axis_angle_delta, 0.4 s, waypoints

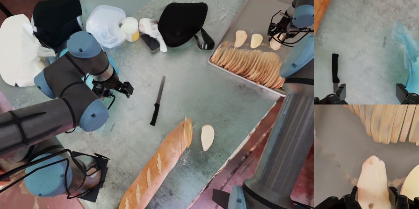R 865 -394 41, 0 0 -100, 6 100 0, 57. L 340 290 212, 0 1 -100, 0 100 1, 87. Camera 84 -9 871, 34 18 -92, 22 -97 -11

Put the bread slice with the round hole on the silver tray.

right position: 0.1 -0.3 -2.3; rotation: -0.75 -0.60 -0.27 0.2; gripper: 5.7
left position: 0.0 0.0 0.0; rotation: -1.00 -0.05 0.01 0.1; gripper: 8.7
